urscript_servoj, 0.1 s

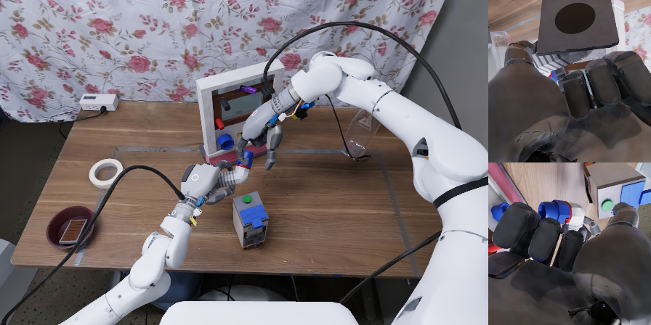R joints 36 -35 -93 -67 20 48 61, 487 -30 290, -39 -13 -91, -43 -85 31, 52, tips -45 -137 235, -41 -201 236, -13 -144 135, 8 -147 132, 29 -154 129. L joints 64 46 33 -135 47 32 6, 492 49 201, 49 -40 -77, 87 20 45, 38, tips -62 142 225, -62 191 226, -25 147 126, -5 153 128, 13 161 121. Camera -9 17 968, 59 -1 -81, 1 -100 2
servoj([0.6321, -0.6069, -1.6290, -1.1740, 0.3529, 0.8447, 1.0612]) # right
rq_move(114) # right
set_thumb([-0.045, -0.137, 0.235]) # right
set_index([-0.041, -0.201, 0.236]) # right
set_middle([-0.013, -0.144, 0.135]) # right
set_ring([0.008, -0.147, 0.132]) # right
set_little([0.029, -0.154, 0.129]) # right
servoj([1.1256, 0.8037, 0.5712, -2.3584, 0.8289, 0.5596, 0.1080]) # left
rq_move(154) # left
set_thumb([-0.062, 0.142, 0.225]) # left
set_index([-0.062, 0.191, 0.226]) # left
set_middle([-0.025, 0.147, 0.126]) # left
set_ring([-0.005, 0.153, 0.128]) # left
set_little([0.013, 0.161, 0.121]) # left

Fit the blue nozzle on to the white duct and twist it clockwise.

rq_move(109) # right
set_index([-0.041, -0.200, 0.236]) # right
set_middle([-0.013, -0.144, 0.134]) # right
servoj([1.1155, 0.8792, 0.6030, -2.4193, 0.9409, 0.6117, 0.0364]) # left
rq_move(255) # left
